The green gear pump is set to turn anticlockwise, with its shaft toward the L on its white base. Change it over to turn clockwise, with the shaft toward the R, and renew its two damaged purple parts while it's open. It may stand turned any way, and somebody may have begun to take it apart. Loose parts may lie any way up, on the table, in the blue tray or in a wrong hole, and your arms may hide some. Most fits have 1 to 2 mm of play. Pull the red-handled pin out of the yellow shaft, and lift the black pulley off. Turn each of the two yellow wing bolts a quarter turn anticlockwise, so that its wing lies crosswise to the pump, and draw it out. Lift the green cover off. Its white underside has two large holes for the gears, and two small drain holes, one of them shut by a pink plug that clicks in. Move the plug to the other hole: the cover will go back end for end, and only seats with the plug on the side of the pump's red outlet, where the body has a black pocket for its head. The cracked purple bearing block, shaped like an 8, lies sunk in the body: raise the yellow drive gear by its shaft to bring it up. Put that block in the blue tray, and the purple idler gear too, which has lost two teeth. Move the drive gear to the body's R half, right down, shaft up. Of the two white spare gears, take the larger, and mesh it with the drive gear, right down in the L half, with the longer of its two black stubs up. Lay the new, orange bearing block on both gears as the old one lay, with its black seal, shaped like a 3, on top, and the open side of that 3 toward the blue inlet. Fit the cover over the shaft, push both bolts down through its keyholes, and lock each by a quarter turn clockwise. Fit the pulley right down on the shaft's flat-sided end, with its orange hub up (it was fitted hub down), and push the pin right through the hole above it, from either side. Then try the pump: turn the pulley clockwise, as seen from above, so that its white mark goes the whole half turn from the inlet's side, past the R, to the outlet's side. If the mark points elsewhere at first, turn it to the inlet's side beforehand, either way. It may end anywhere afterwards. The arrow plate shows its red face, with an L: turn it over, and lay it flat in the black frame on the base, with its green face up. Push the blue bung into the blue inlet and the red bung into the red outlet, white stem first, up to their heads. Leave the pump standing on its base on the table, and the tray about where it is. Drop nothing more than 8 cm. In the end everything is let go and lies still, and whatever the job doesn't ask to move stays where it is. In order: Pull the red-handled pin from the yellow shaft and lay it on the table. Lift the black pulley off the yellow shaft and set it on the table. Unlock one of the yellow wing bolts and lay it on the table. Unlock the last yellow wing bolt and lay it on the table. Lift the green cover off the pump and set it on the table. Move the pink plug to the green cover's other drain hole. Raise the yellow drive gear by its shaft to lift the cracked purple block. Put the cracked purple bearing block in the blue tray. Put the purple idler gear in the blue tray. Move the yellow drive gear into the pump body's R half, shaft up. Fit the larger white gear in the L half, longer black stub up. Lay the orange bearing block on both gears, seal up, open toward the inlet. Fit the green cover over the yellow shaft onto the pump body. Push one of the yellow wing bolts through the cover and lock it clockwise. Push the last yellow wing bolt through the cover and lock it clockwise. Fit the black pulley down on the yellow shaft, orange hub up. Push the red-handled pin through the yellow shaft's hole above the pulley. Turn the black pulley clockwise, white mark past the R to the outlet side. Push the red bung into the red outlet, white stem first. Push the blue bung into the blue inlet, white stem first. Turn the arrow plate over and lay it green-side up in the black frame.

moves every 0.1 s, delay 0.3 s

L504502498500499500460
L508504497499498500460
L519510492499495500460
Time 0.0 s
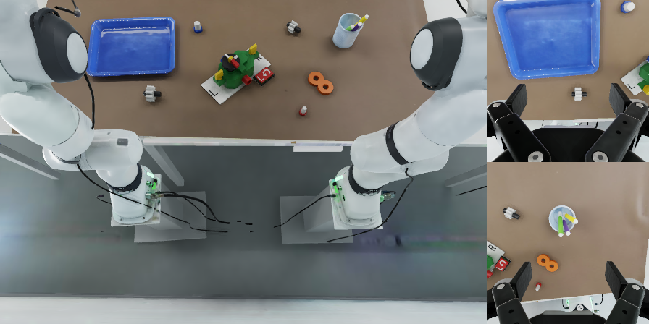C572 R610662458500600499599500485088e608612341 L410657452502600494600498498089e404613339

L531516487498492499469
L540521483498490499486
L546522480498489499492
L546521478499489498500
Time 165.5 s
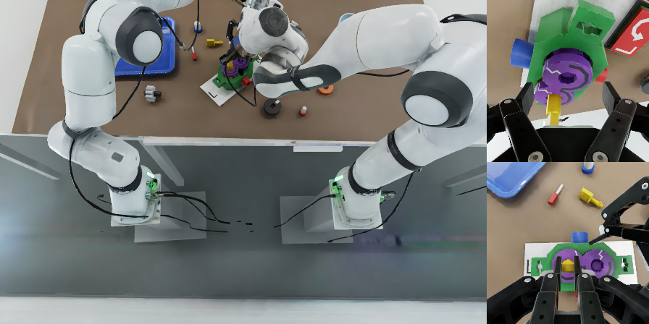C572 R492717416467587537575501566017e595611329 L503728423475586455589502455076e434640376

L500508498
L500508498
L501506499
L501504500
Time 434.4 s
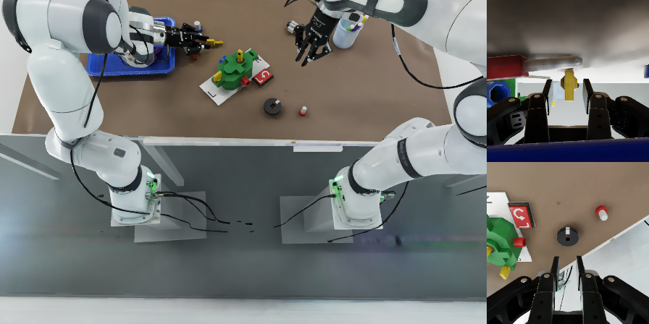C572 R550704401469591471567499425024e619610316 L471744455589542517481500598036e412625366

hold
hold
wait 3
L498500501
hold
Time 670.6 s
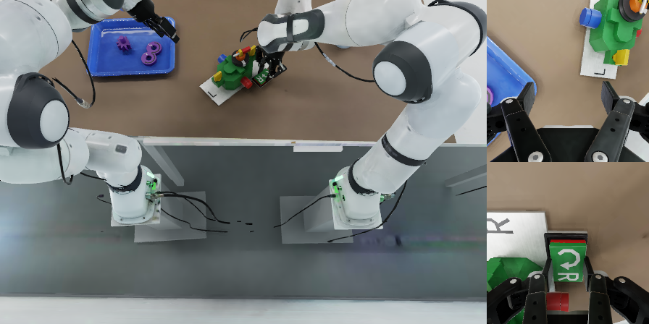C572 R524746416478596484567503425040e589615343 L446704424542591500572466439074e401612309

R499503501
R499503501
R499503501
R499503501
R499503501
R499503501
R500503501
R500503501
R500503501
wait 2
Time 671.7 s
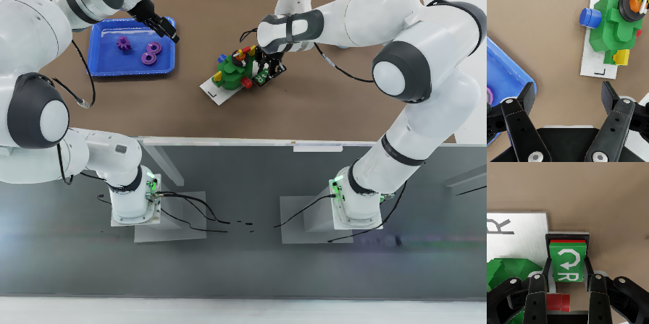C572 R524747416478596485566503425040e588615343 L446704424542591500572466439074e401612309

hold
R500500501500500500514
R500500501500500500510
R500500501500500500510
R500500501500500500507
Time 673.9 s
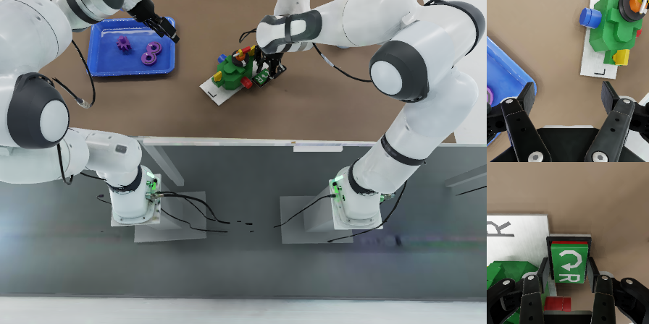C572 R524747417479596485567503425049e588616344 L446704424542591500572466439074e401612309

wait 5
R502494500
R503490500
R505479502
R508470502
R516455505
R525445509
R537438514
R545435518500501497500
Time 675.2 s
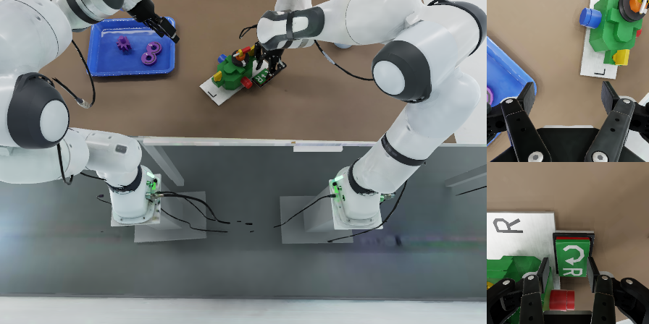C572 R524742419477596485567504426049e591615342 L446704424542591500572466439074e401612309

R550436520500502497500
R551438520500502497500
R545446518500502497500
R540454515500501496500
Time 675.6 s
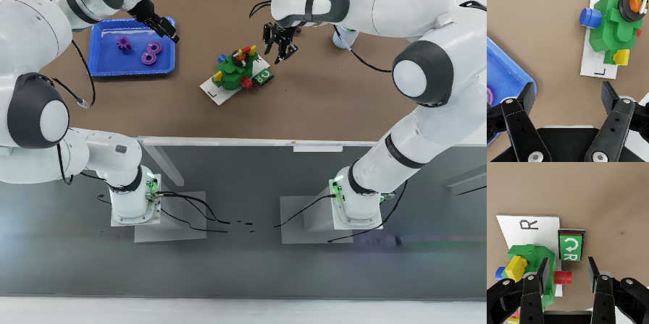C572 R534723425476596485567505426049e599612337 L446704424542591500572466439074e401612309

R530468510500500496500
R523479507500499496500
R516490503500499496500
R512497500500499496500
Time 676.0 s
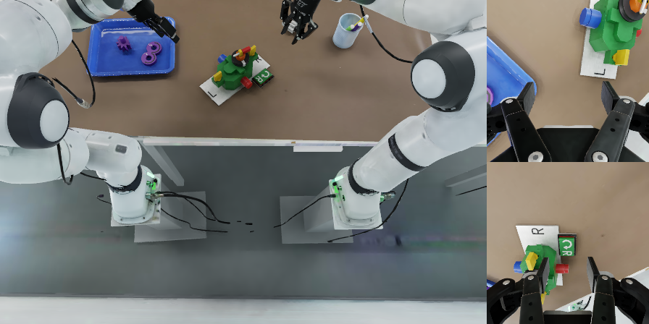C572 R545707431475596485565505425049e605611334 L446704424542591500572466439074e401612309

R511500499500499496500
R510501498500499496500
R510501498500499496500
R510501498500499496500
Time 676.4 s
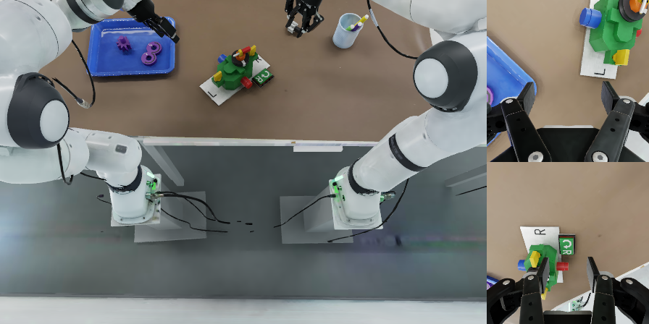C572 R546704432475596485565505425049e605610334 L446704424542591500572466439074e401612309

R510501498500499496500
R510501498500499496500
R508500499500499497500
R505499499
R502499499
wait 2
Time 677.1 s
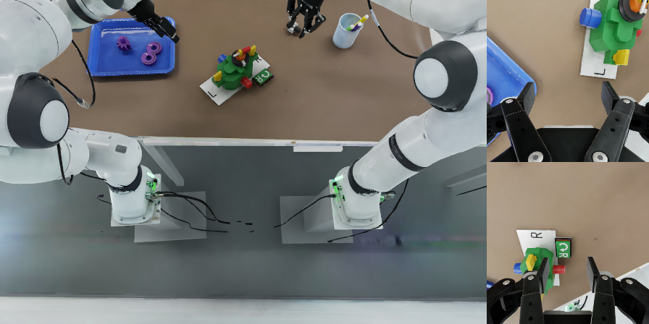C572 R548705431478596485567503426049e606610334 L446704424542591500572466439074e401612309

hold
hold
hold
hold
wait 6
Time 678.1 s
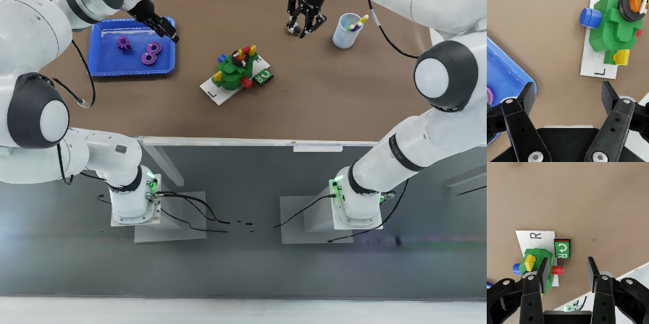C572 R549705431478596485567503426049e606610333 L446704424542591500572466439074e401612309

hold
hold
hold
hold
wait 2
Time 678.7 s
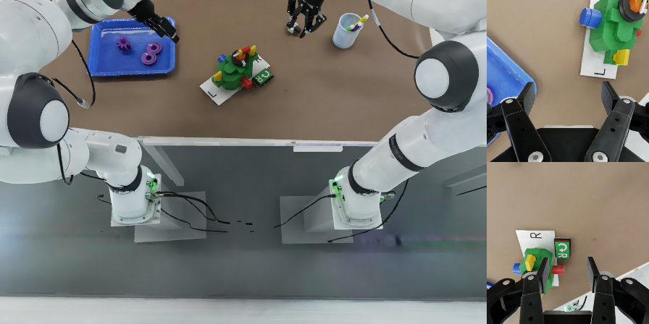C572 R549705431478596485567503426049e606610333 L446704424542591500572466439074e401612309

hold
hold
hold
hold
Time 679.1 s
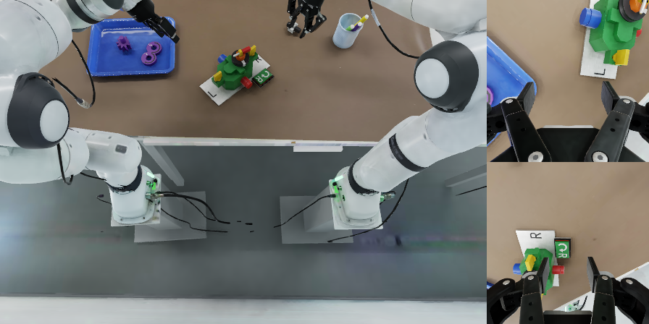C572 R549705431478596485567503425049e606610333 L446704424542591500572466439074e401612309

hold
hold
hold
hold
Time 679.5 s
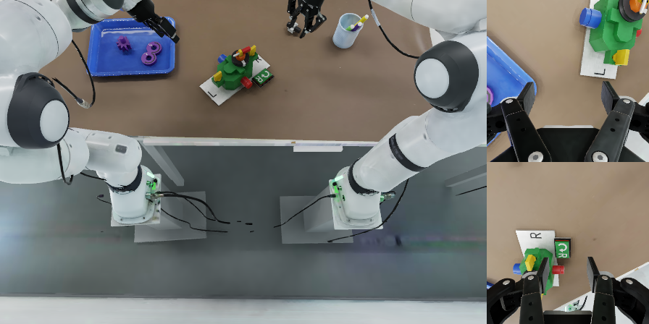C572 R549705431478596485567503425049e606610333 L446704424542591500572466439074e401612309

done
